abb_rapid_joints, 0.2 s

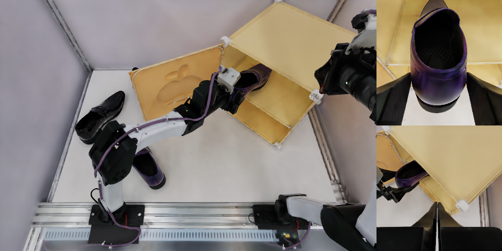R joints 4 72 124 -74 0 0, 255 -285 479, 93 7 -37, 7 -100 1, 0. L joints -49 110 82 19 -4 0, 395 -133 232, 69 -70 -16, -71 -70 0, 77. Camera -114 16 859, 51 3 -86, 1 -100 -3
T_ROB_R: MoveAbsJ [3.7,72.2,124.5,-74.1,-0.1,-0.2], vmax, fine, tool0;
T_ROB_R: g_MoveTo 0.0;
T_ROB_L: MoveAbsJ [-48.9,110.3,82.0,18.6,-3.7,0.2], vmax, fine, tool0;
T_ROB_L: g_MoveTo 76.6;

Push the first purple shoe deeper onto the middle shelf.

T_ROB_L: MoveAbsJ [-48.3,117.7,90.3,31.4,-2.5,0.8], vmax, fine, tool0;
T_ROB_L: g_MoveTo 36.2;
